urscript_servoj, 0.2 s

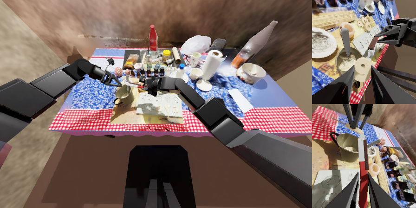R joints -33 8 43 -82 -9 39 33, 575 103 131, 37 76 -53, 91 -18 38, 21. L joints 47 -49 -56 73 100 -29 -70, 571 242 160, -1 -70 -71, -60 -57 57, 37. Torso joints 60. Base. Camera 217 28 546, 50 0 -87, 0 -100 0
servoj([-0.5820, 0.1420, 0.7537, -1.4308, -0.1589, 0.6728, 0.5701]) # right
rq_move(202) # right
servoj([0.8200, -0.8619, -0.9723, 1.2768, 1.7422, -0.4974, -1.2261]) # left
rq_move(160) # left
set_torso([0.060])
set_base([0.000, 0.000, 0.0000])

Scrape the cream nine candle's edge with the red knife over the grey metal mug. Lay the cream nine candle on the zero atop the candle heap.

servoj([-0.5689, 0.2048, 0.7347, -1.4792, -0.2263, 0.7092, 0.6360]) # right
rq_move(255) # right
rq_move(255) # left
set_base([0.000, 0.000, 0.0006])
